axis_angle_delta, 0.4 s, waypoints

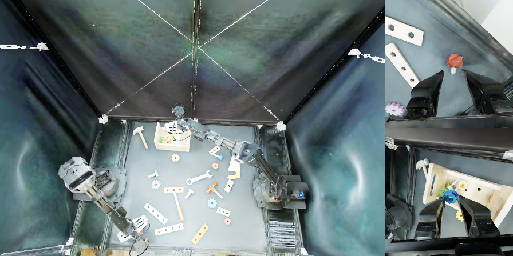R 296 115 155, 25 48 -84, 26 -87 -42, 23. L -219 260 30, -8 -5 -100, -62 79 1, 37. Camera -213 -5 1246, 44 0 -90, 3 -100 2

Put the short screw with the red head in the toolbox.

right position: 0.0 0.1 0.2; rotation: 0.86 -0.51 0.10 0.3; gripper: 0.0
left position: 0.3 0.3 -2.3; rotation: 0.73 -0.69 0.01 2.8; gripper: 3.6
